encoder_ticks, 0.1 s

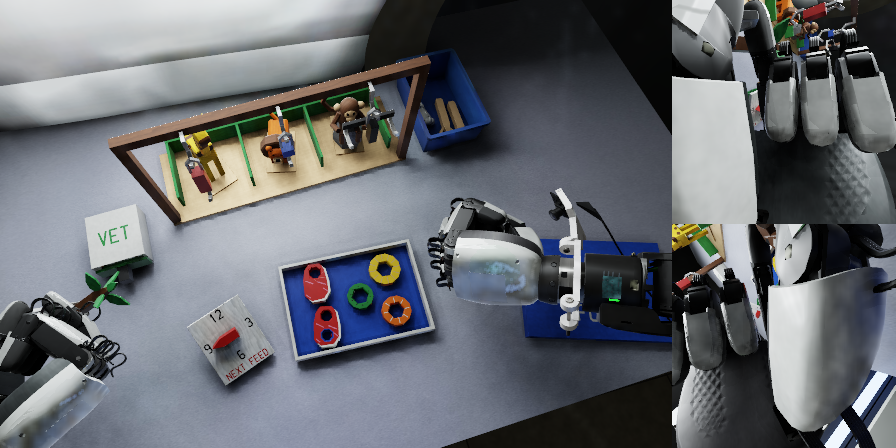R joints -61 -52 55 -33 44 -113, 414 -187 73, 63 -8 -78, -12 -99 0, 35, tips 22 104 81, 26 46 88, 23 74 8, 41 72 -2, 58 70 -13. L joints 97 -46 55 9 -84 146, 388 310 150, 80 20 -57, 20 -98 -5, 12, tips 34 -90 68, 36 -56 74, 15 -76 6, 30 -74 -6, 46 -72 -18. Camera 225 27 636, 36 -7 -93, -20 -98 0
1357,1458,2669,1675,2548,763,35,22,104,81,26,46,88,23,74,8,41,72,-2,58,70,-13,3156,1528,2670,2155,1090,3704,12,34,-90,68,36,-56,74,15,-76,6,30,-74,-6,46,-72,-18

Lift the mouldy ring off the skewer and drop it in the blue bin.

1409,1525,2629,1620,2521,825,20,22,104,81,26,46,88,23,74,8,41,72,-2,58,70,-13,3156,1528,2668,2158,1087,3705,0,35,-91,67,36,-55,75,15,-76,6,30,-74,-6,46,-72,-18
